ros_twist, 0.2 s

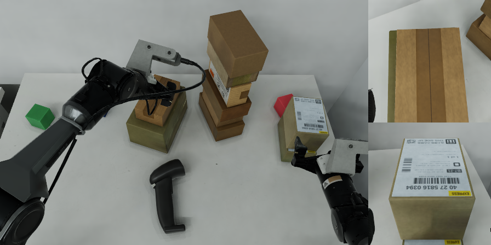R 329 -348 158, 92 -10 -39, -11 -99 -1, 93. L 461 48 206, 58 -23 -79, -37 -93 0, 93. Camera -19 -9 779, 55 -3 -83, -1 -100 3

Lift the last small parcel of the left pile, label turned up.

right_twist: {linear: {x: -0.003, y: 0.018, z: 0.001}, angular: {x: 0.21, y: -0.01, z: -0.05}}
right_gripper: {position: 0.093}
left_twist: {linear: {x: 0.032, y: -0.001, z: -0.036}, angular: {x: 0.02, y: 0.00, z: 0.01}}
left_gripper: {position: 0.094}
